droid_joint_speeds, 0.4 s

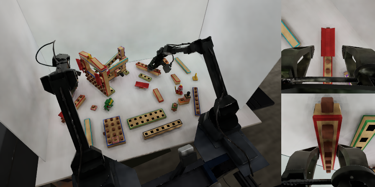R joints 1 50 -16 28 34 126, 599 -213 35, 39 26 -88, -56 83 0, 31. L joints 0 41 -20 19 89 40, 453 366 147, -33 33 -89, 70 72 1, 56. Camera -220 190 828, 60 -24 -76, -38 -92 -1

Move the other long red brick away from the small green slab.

[-0.32, -0.42, 0.22, -0.29, 0.53, -1.14, 1.00, 0.00, 0.00, 0.00, 0.00, 0.00, 0.00, 0.18]
